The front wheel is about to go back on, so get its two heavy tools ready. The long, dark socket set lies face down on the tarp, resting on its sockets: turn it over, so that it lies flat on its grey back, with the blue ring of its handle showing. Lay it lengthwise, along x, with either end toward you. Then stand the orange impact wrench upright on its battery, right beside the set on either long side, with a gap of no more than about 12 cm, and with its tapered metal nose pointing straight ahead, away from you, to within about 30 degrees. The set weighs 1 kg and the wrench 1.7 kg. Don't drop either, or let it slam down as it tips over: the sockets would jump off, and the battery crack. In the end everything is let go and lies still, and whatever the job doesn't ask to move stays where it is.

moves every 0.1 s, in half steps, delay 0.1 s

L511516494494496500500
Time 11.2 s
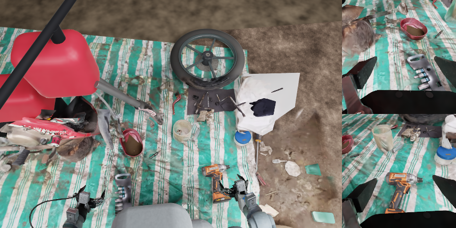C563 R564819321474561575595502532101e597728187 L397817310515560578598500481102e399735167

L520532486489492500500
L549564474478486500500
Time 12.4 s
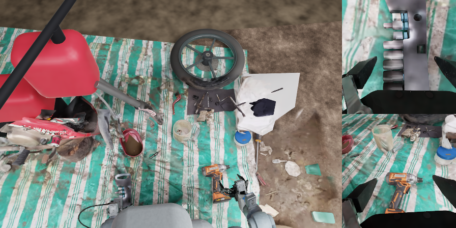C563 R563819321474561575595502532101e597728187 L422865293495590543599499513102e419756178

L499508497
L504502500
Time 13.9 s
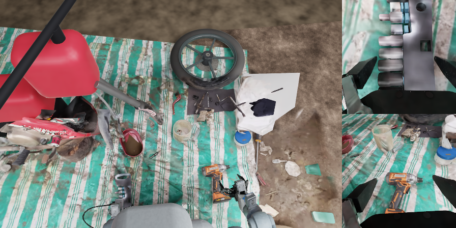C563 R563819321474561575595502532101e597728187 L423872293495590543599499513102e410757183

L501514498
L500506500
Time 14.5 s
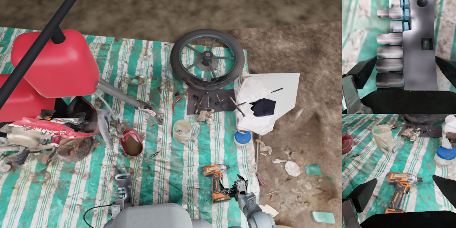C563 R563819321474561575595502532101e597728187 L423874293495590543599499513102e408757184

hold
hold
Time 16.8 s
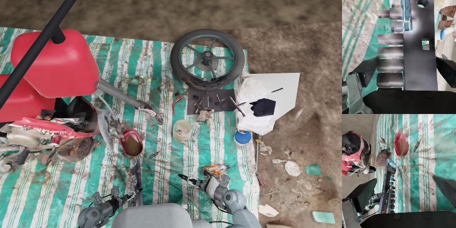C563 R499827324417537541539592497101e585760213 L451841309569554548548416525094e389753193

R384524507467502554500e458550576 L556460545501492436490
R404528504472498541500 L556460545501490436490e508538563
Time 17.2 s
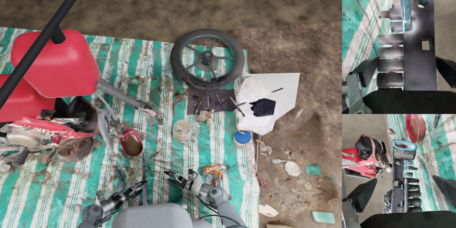C563 R478830326408515537507597478101e576769225 L462833317582519554505404527094e391760204

R468514500491500514500 L569486522502498479490
R485506499495500507500e519496529 L557482513502498488490e505510521
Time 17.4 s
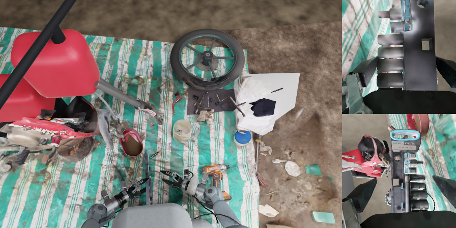C563 R476831326408513536504597475101e574770228 L467834318583515554499404528094e392762207

R493504497e530490529 L537480514503498493490e485498522
R500504496 L515484510
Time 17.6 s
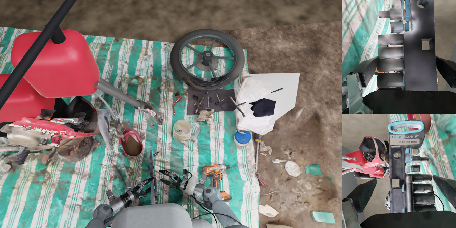C563 R474831326408511537501597474101e576770231 L472834319583513555496404528094e393763208

L512482509
L505480510
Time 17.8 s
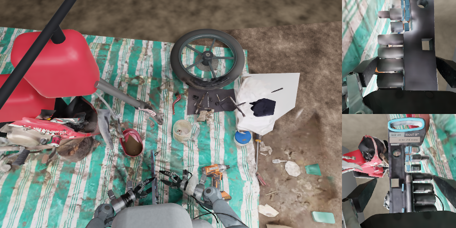C563 R474831326407511536502597474101e577769232 L473834319583513554497404528094e392763210

L504480512
L504480512
L505480510
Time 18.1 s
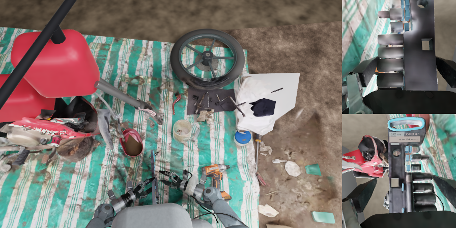C563 R474831326407511536502597474101e577769232 L473834319583513554497404528094e392763210

L503482508
L502488505
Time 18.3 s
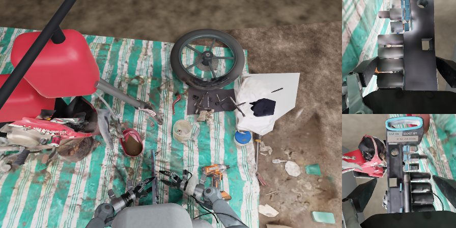C563 R474831326407511536502597474101e577769232 L474833319583512554496404527094e392763210

L500494504
L501496503
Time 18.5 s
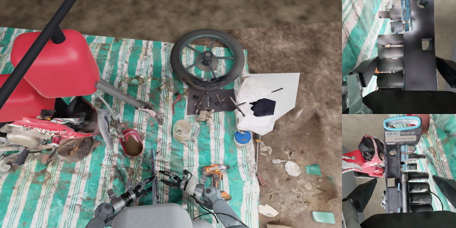C563 R474831326407511536502597474101e577769232 L474832320583511555495404527094e392763210

hold
hold
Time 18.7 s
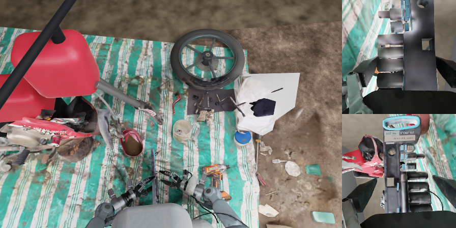C563 R474831326407511536502597474101e577769232 L474832320583511555495404527094e392763210

hold
R496502499
R491504496
R489504496498502499500
R484502496e523492524
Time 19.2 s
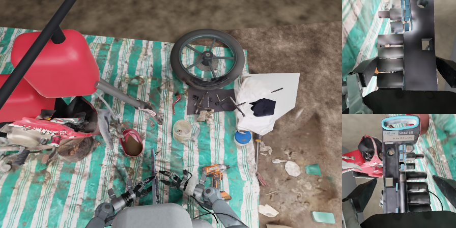C563 R473832326408512536502596474101e578769233 L474831320583511555495404527094e392763210

R482498495e530488533
R488500493
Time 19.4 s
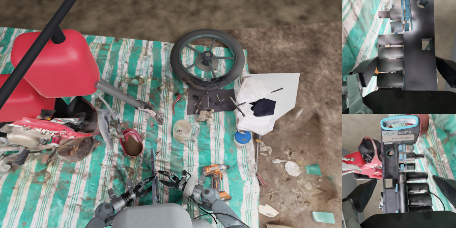C563 R472832326408512538501596473101e579769234 L474831320583511555495404527094e392763210

R485498494
R485498499
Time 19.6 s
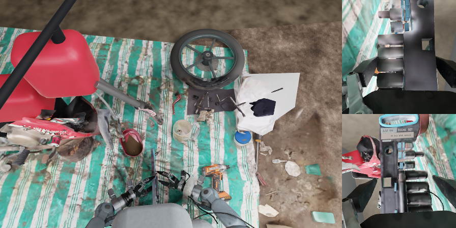C563 R471832325408512537502596473101e581768236 L474831320583511555495404527094e392763210

R485498499e513494527
R484498498e518492532
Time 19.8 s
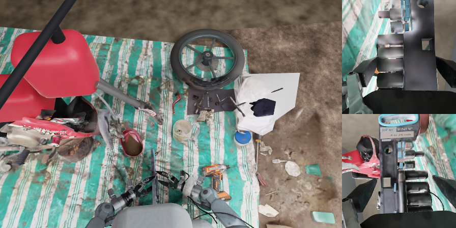C563 R470832326408512538501596473101e582768238 L474831320583511555495404527094e392763210

R485500494
R485500494
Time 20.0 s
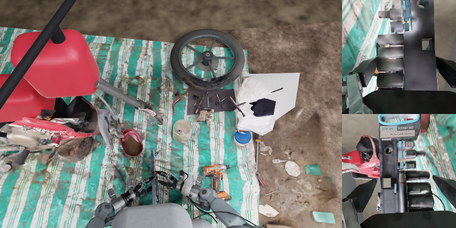C563 R469832325408512537502596473101e583767240 L474831320583511555495404527094e392763210

R486500497
R482498497e504498519
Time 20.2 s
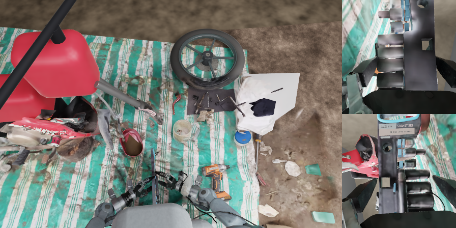C563 R468832325408512537502596473101e583767240 L474831320583511555495404527094e392763210

R484498498e507496522
R493500497
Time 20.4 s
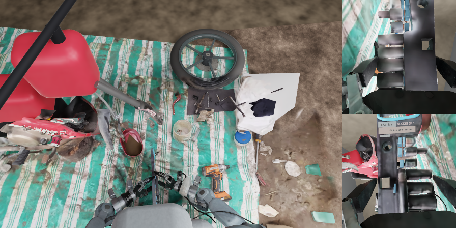C563 R466832325408512537502596473101e583767242 L474831320583511555495404527094e392763210

hold
hold
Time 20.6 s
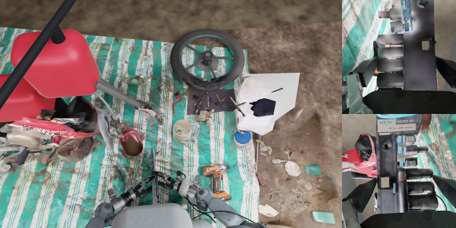C563 R466832325408512537502596473101e583767243 L474831320583511555495404527094e392763210

hold
hold
R500500500500500500460
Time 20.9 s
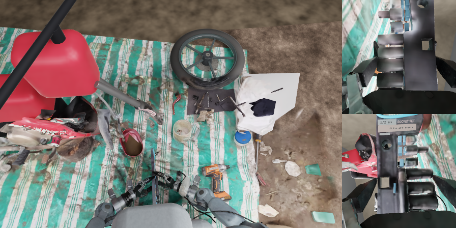C563 R466832325408512537502596473101e583767243 L474831320583511555495404527094e392763210

R500500500500500500460
R501502498501500498460
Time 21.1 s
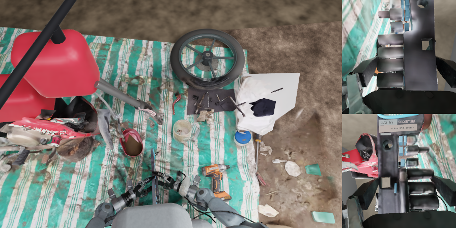C563 R466832325408512537502596473093e583767243 L474832320583511555495404527094e392763210

R501502498501500498460
R501502498500500500460
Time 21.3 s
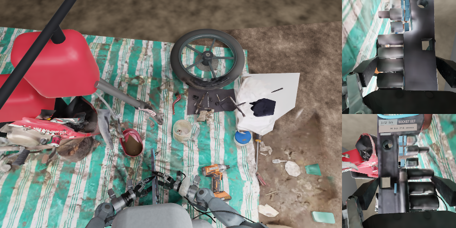C563 R466832325408512537502596473094e583767243 L474831320583511555495404527094e392763210

hold
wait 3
L500500500500500500514
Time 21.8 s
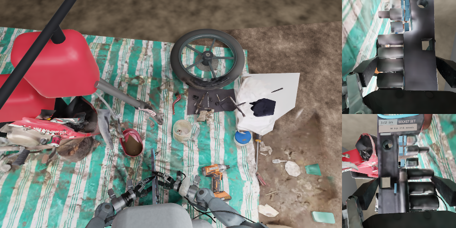C563 R466832325408512537502596473094e583767243 L474832320583511555495404527094e392763210

L500500500500500500509
L500500500500500500507
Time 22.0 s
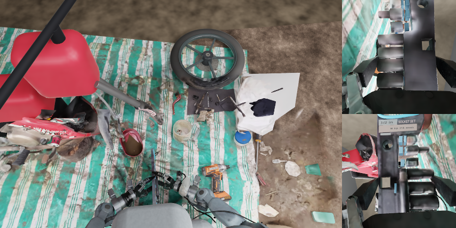C563 R466832324408512537502596473094e583767243 L474831320583510555495404527100e392763210

hold
R500498504 L496502500
